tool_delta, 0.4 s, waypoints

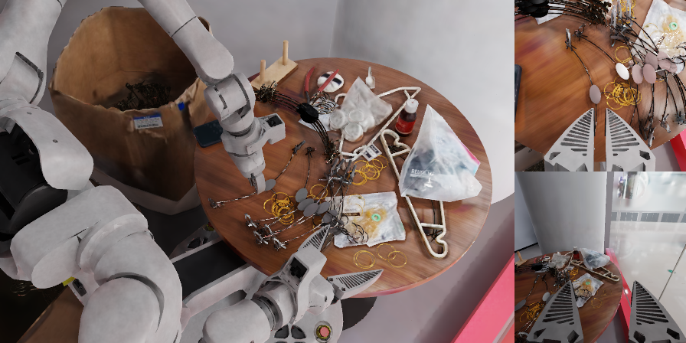R 178 892 466, 69 36 63, 68 -2 -73, 119. L -3 1046 729, 14 99 6, 49 -2 -87, 21. Camera 1104, 0 80 59, 100 0 0

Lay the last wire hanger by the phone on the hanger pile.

L499492512502500499501
